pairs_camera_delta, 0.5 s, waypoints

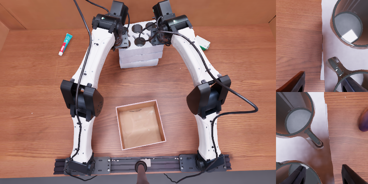R 103 -250 757, -4 -18 98, 100 -8 3, 41. L -97 -220 748, -6 -6 100, 99 -13 5, 42. Camera 795, 0 -33 -94

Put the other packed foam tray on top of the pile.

R: position x=-2 y=+6 z=-37 rotation rx=+1.5 ry=-1.7 rz=-2.5 grip=+1 | L: position x=+11 y=+1 z=-33 rotation rx=+2.5 ry=+1.9 rz=+0.7 grip=+1
